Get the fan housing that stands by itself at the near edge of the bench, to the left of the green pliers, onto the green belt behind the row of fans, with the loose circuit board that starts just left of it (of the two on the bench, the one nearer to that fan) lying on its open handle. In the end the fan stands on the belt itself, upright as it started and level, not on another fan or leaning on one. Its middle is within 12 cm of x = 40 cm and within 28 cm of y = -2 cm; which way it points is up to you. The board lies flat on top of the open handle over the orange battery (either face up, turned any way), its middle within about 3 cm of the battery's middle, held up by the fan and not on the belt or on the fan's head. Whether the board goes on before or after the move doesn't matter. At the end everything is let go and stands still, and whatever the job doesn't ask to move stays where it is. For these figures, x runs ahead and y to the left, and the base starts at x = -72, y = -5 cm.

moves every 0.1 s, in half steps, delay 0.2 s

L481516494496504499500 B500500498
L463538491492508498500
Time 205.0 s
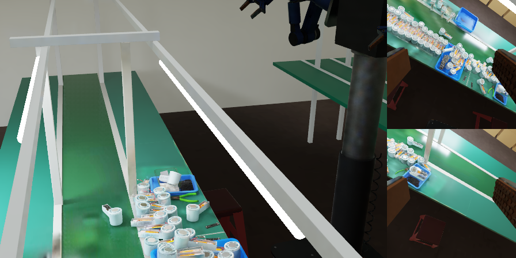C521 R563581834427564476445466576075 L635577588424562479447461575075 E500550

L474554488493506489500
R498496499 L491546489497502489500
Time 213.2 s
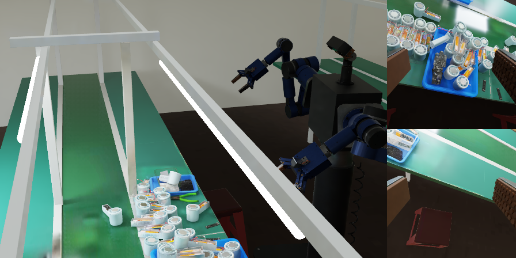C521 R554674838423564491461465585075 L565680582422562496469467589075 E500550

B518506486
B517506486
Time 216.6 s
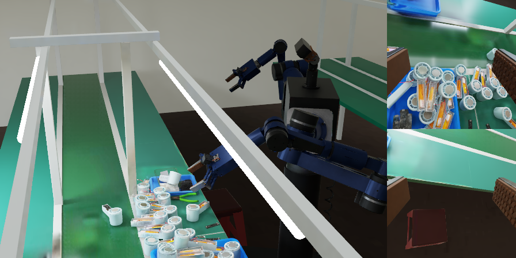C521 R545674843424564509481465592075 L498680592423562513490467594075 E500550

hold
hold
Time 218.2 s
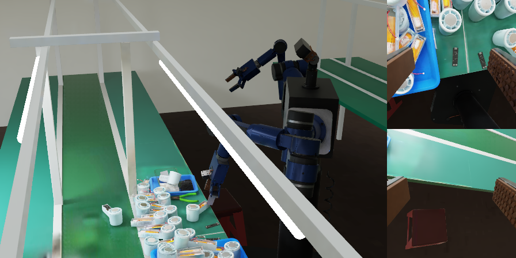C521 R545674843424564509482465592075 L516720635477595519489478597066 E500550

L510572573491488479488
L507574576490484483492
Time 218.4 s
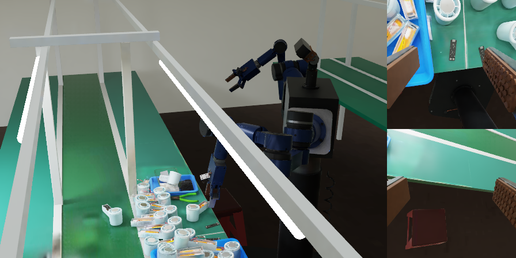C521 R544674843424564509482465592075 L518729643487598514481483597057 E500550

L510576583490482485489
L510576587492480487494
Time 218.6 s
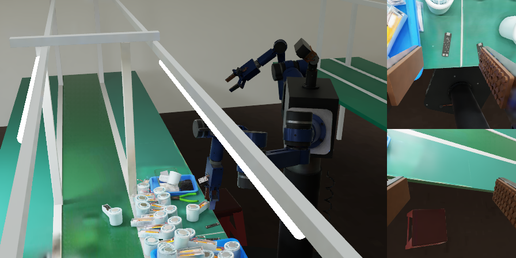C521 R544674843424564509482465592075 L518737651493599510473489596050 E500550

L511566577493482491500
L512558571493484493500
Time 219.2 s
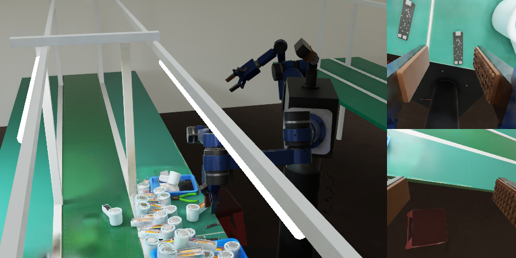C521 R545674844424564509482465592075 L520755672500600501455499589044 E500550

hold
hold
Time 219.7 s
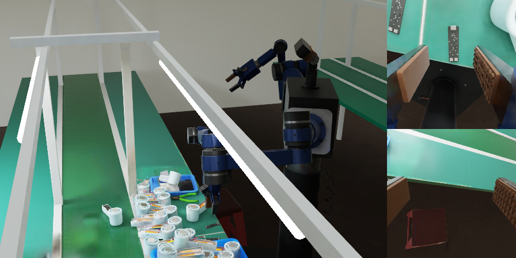C521 R545674844424564509482465592075 L520757672500600501454500589044 E500550

L511550506500496500495
L508546503500498498495
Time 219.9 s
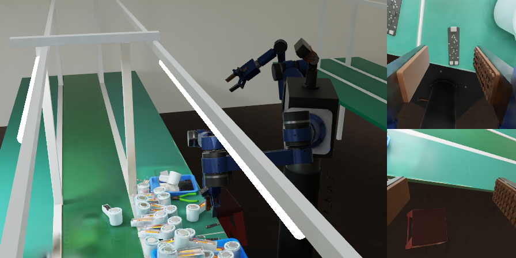C521 R545674844424564509482465592075 L521760673500600501454500589044 E500550

L504544501
L502536500
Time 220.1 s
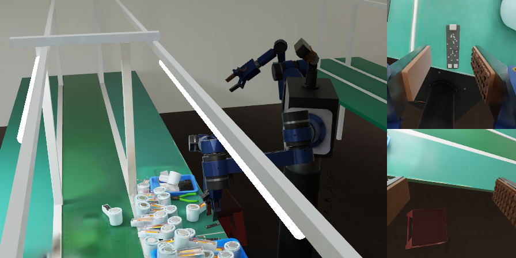C521 R545674844424564509482465592075 L522766674501600501453500588039 E500550

L502530500
L502522500
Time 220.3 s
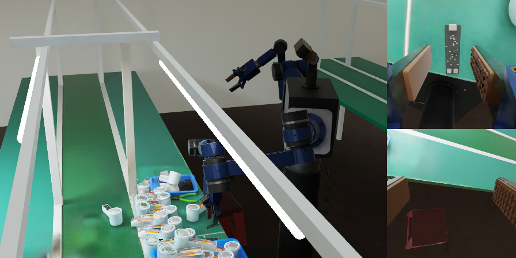C521 R545674844424564509482465592075 L522770674501600501453500588039 E500550

L502516500
L502508500500500500495
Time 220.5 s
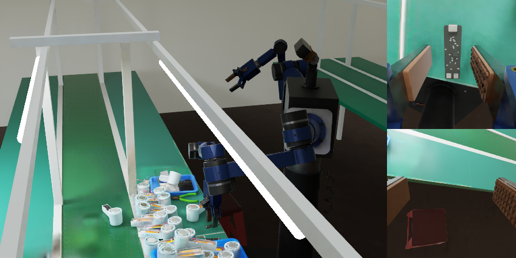C521 R545674844424564509482465592075 L522773674501600501453500588039 E500550

L500502500500500500495
L500500500500500500495
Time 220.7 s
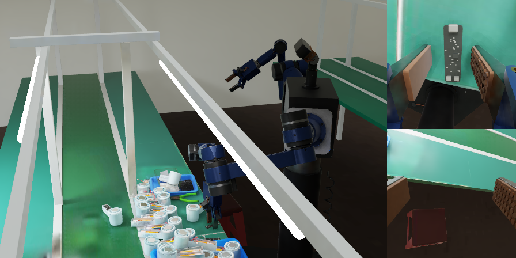C521 R545674844424564509482465592075 L522774674501600501453500588038 E500550

L500500500500500500495
L500502500500500500495
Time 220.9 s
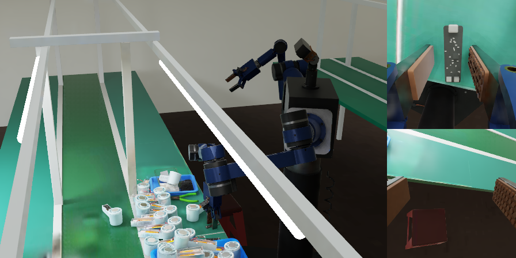C521 R545674844424564509482465592075 L522774674501600501453500588034 E500550

L500502500500500500495
L500500500500500500495
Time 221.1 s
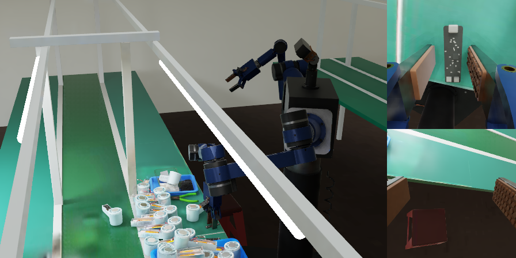C521 R545674844424564509482465592075 L522774674501600501453500588030 E500550

L500500500500500500495
L500502500500500500495
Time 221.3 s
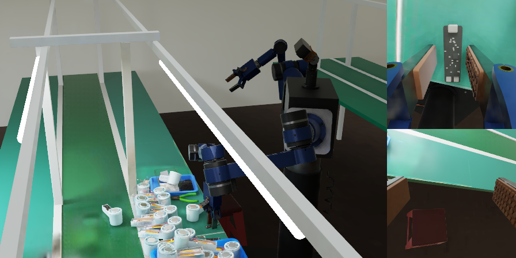C521 R545674844424564509482465592075 L522774674501600501453500588029 E500550

L502502500500500500495
L502500500500500500495
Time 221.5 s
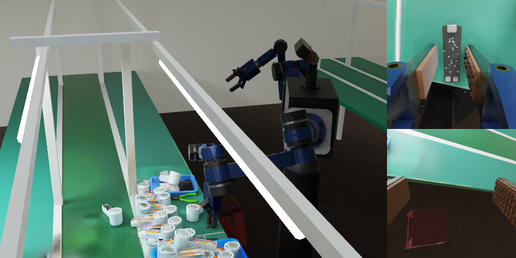C521 R545674844424564509482465592075 L522774674501600501453500588027 E500550

L500500500500500500495
L498500500500500500495
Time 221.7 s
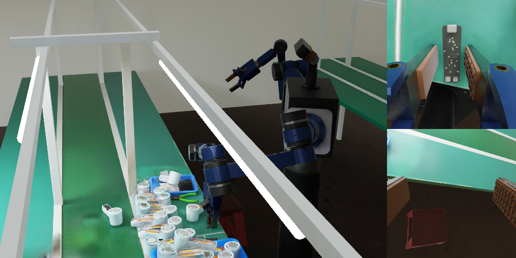C521 R545674844424564509482465592075 L522774674500600501453500588024 E500550

L500500500500500500495
L500500500500500500495
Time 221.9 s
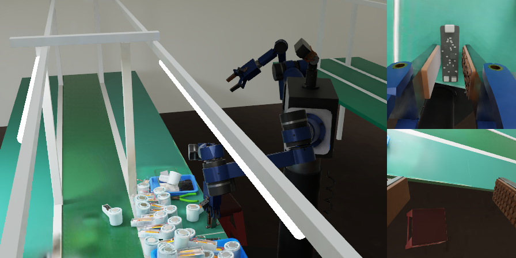C521 R545674844424564509482465592075 L521774674500600501453499588022 E500550

L500500500500500500495
L500502500500500500495
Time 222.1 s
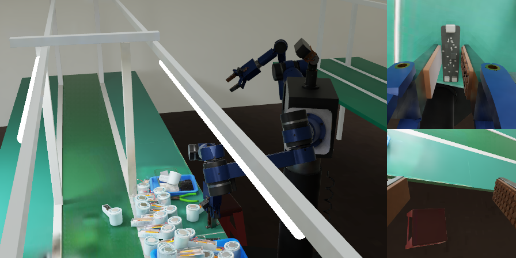C521 R545674844424564509482465592075 L522774674500600501453499588019 E500550

L500502500500500500495
L502500500500500500495
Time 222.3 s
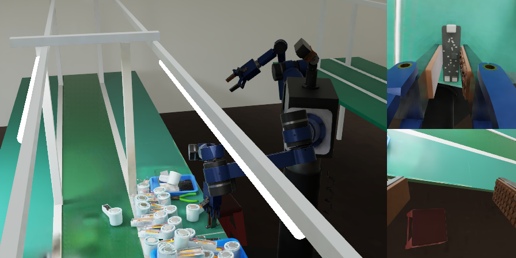C521 R545674844424564509482465592075 L522773674500600501453499588017 E500550

L500486500500500500509
L500472500
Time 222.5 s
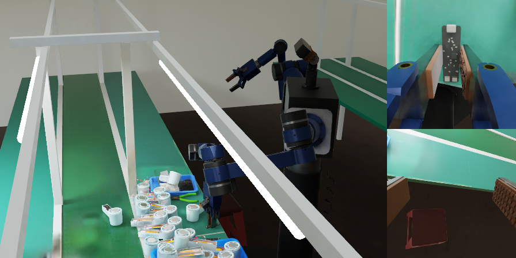C521 R545674844424564509482465592075 L522773674500600501453499588017 E500550

L499456506500496502500
L495444509498494502500
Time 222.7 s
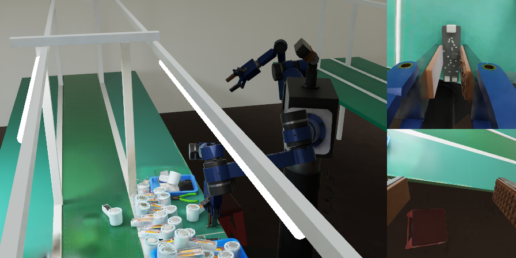C521 R545674844424564509482465592075 L522772675501600501453499588017 E500550

L492436525496484503500
L488432540497470505500
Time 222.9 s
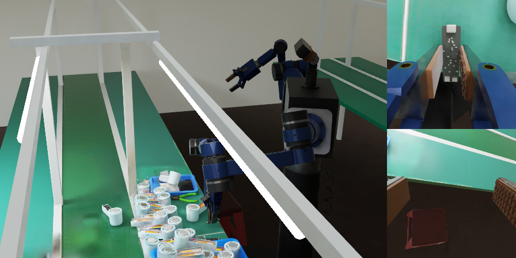C521 R545674844424564509482465592075 L522765675500600500451500587017 E500550

L484452559495466507500
L480472572495464507500
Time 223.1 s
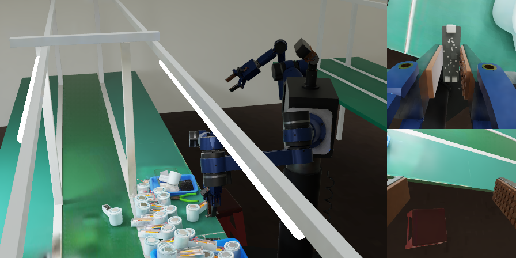C521 R545674844424564509482465592075 L521758679499600498441501581017 E500550

L483488579495464507500
L481498579493464507500
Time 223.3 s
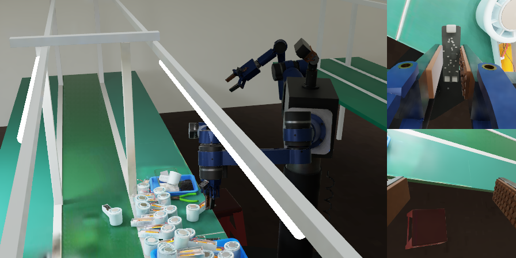C521 R545674844424564509482465592075 L519755684497600496432501573017 E500550

L486504573495470505500
L485504565497476505500
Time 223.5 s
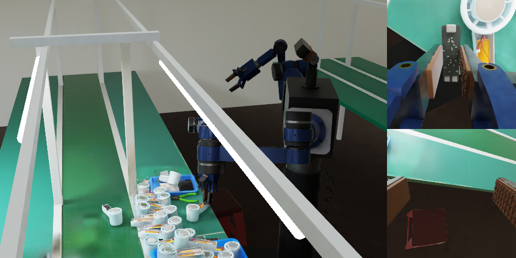C521 R545674844424564509482465592075 L516755694495600492420501560017 E500550

L491506550498486502500
L494508541500494502500
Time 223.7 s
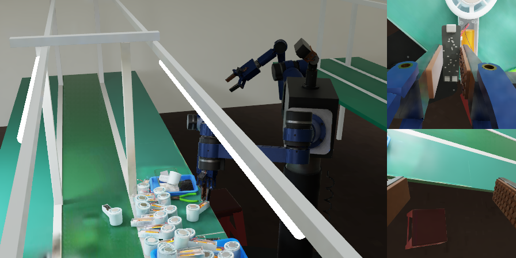C521 R545674844424564509482465592075 L514755701494599490414500552017 E500550

L497504521
L501500506
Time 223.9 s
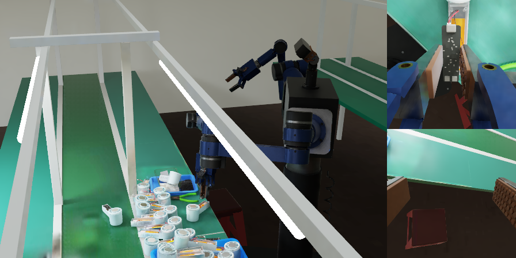C521 R545674844424564509482465592075 L513756705494599490413500550017 E500550

hold
hold
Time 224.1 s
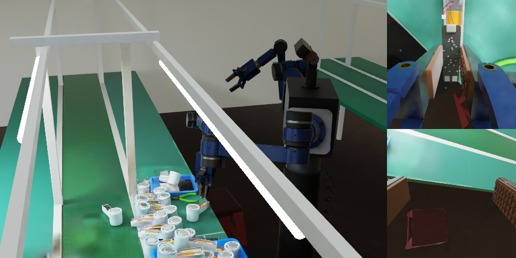C521 R545674844424564509482465592075 L513756706494599490413499550017 E500550

L498512498
L497524496
L499530494
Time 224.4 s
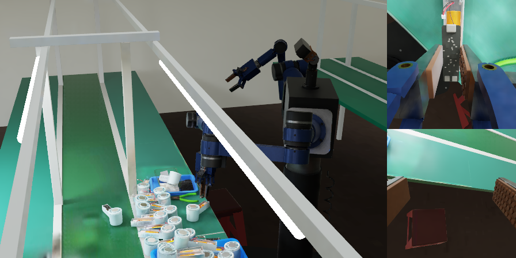C521 R545674844424564509482465592075 L513756706494599490413499549017 E500550

L499530496
L500526498
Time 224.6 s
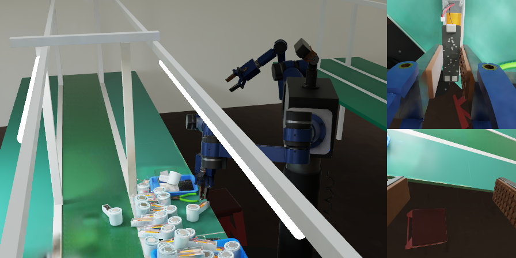C521 R545674844424564509482465592075 L513759705494599490413499549017 E500550

L500522498
L500518498
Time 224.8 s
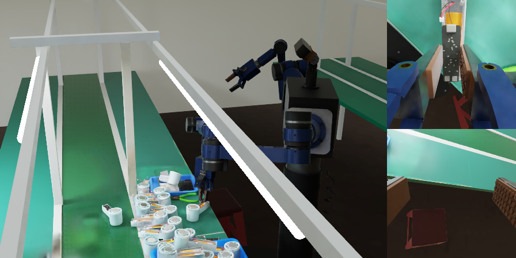C521 R545674844424564509482465592075 L513762705494599490413500549017 E500550

L500512500
L500506500500500498514
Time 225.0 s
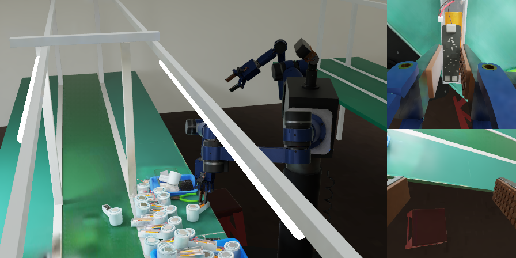C521 R545674844424564509482465592075 L513764705494599490413500549017 E500550

L500502500500500500513
L500500500500500500509
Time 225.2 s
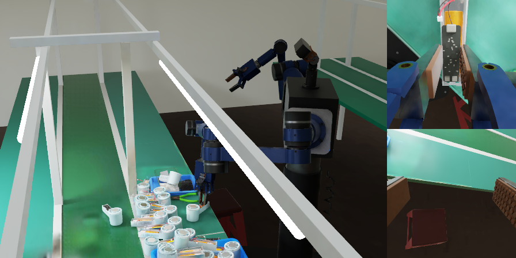C521 R545674844424564509482465592075 L512765705494599490413500549020 E500550

hold
hold
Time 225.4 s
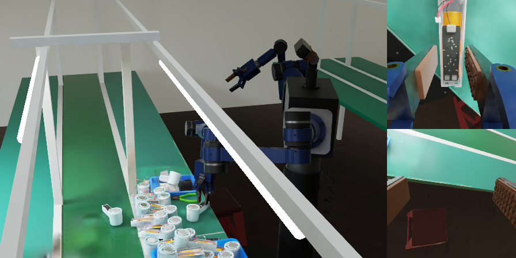C521 R545674844424564509482465592075 L512765705494599490413500549029 E500550

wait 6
L498484498496500503518
L497466496494500503518
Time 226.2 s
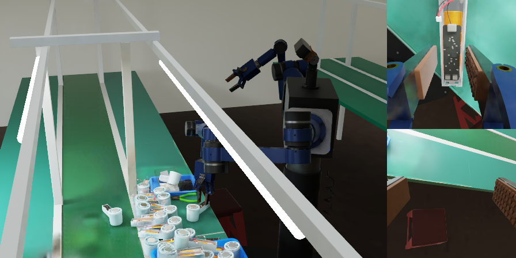C521 R545674844424564509482465592075 L512765705494599490413500549029 E500550

L490454483483500510540
L482448470474500516531
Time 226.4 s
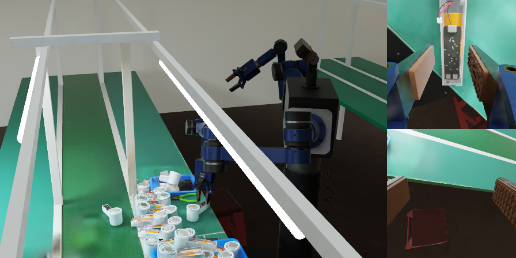C521 R545674844424564509482465592075 L512762704493599488413500549043 E500550

L476464463472502518521
L471480454470500518506
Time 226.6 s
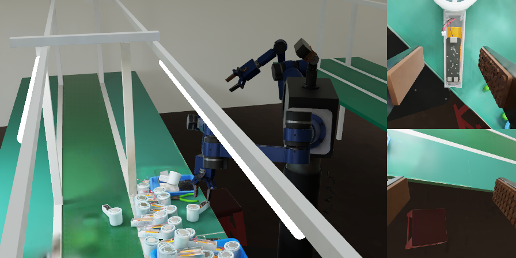C521 R545674844424564509482465592075 L511756701488597478413500549069 E500550

L478494459478500513500
L482504470487500508500
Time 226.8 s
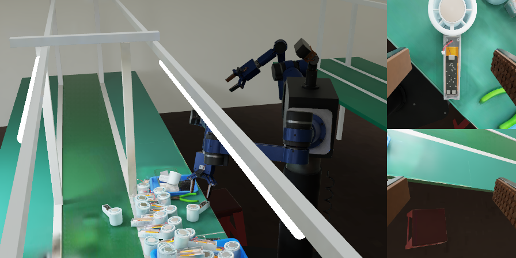C521 R545674844424564509482465592075 L507753695481592467413500550074 E500550

L490504483492500503500
L499502496
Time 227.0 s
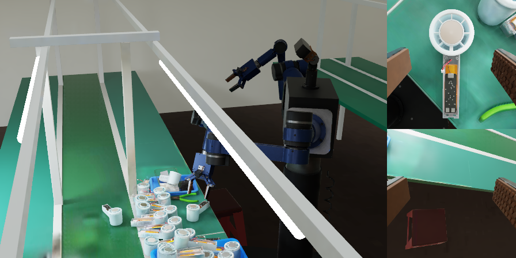C521 R545674844424564509482465592075 L505754692478590462413499550074 E500550

hold
hold
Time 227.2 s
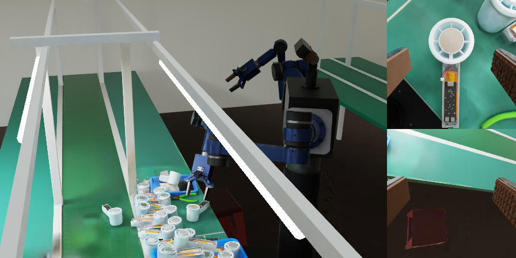C521 R545674844424564509482465592075 L505754692477589461413500550074 E500550

hold
L497514494
L496528486
L493536483
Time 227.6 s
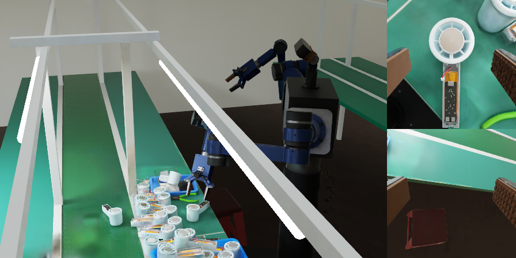C521 R545674844424564509482465592075 L505754691477589461413500550074 E500550

L493538483
L493536483
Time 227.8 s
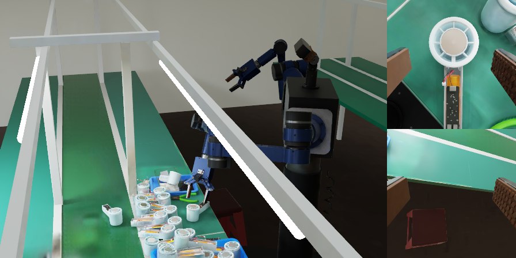C521 R545674844424564509482465592075 L504758689477589461413500550074 E500550

L494530487
L494524489
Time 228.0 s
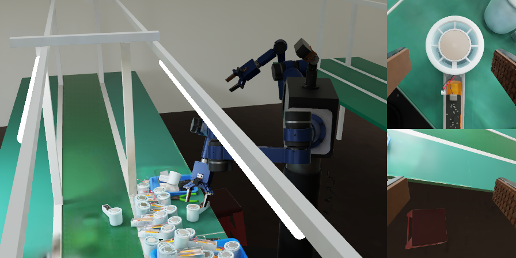C521 R545674844424564509482465592075 L504762688477589461413500550074 E500550

L497518490
L497510496500500500471
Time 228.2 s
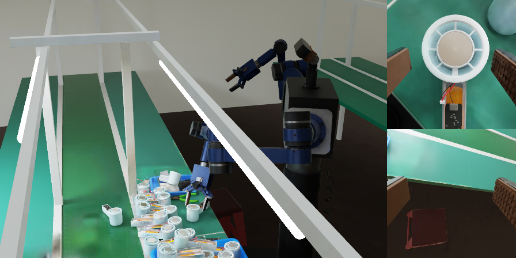C521 R545674844424564509482465592075 L503765687477589461413500550074 E500550

L500502500500500500471
L500500500500500500478
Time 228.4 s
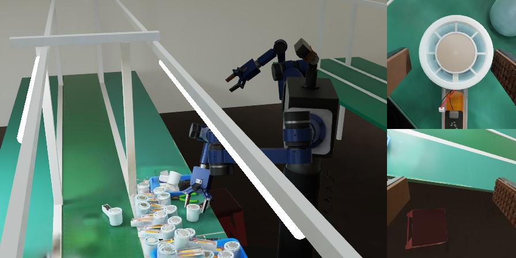C521 R545674844424564509482465592075 L503766686477589461413500550070 E500550

L500502500500500500492
L500502500500500500492
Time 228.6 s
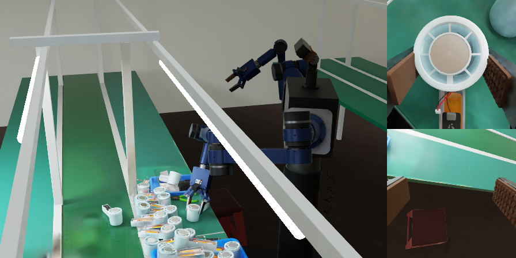C521 R545674844424564509482465592075 L502766686477589461413500550053 E500550

L500500500500500500492
hold
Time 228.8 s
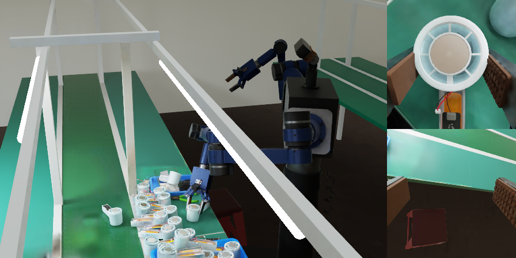C521 R545674844424564509482465592075 L502766686477589461413500550053 E500550

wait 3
L500484500
L500470500
L496454499
L493442497
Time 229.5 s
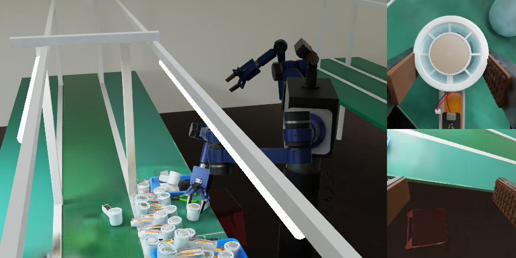C521 R545674844424564509482465592075 L503764686477589461413500550053 E500550

L483428492
L476420487
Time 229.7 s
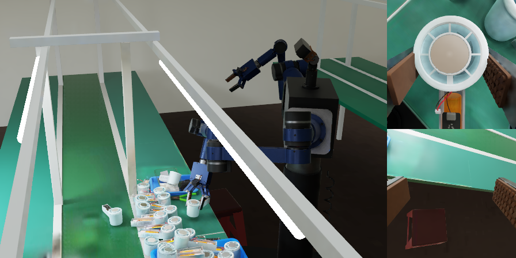C521 R545674844424564509482465592075 L502757686478589461413500550053 E500550

L453424470502506500490
L433432455502512500490
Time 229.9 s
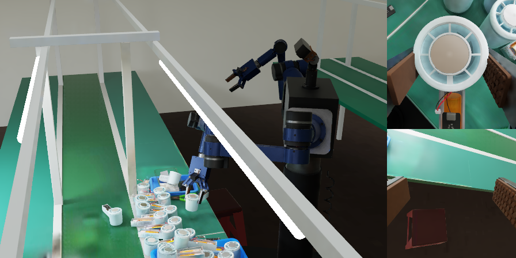C521 R545674844424564509482465592075 L500749684478589461413500550053 E500550

L411460440500516502490
L399486434500520502490
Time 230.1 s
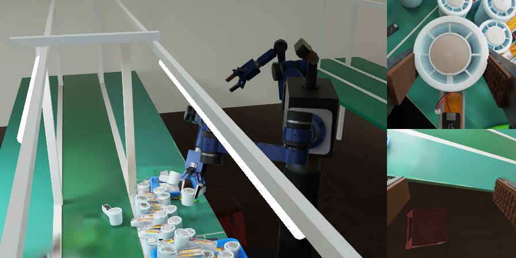C521 R545674844424564509482465592075 L493741680476589462416500554053 E500550

L399498430500524500490
L399500428500526500490
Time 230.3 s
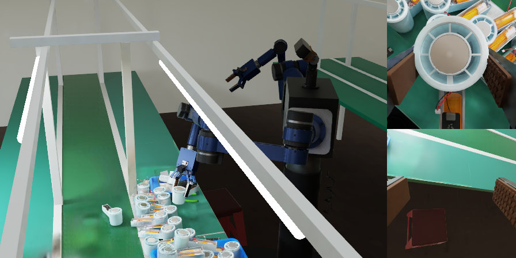C521 R545674844424564509482465592075 L482739673472589465421500561053 E500550

L398500426500528502490
L401500427500528500490
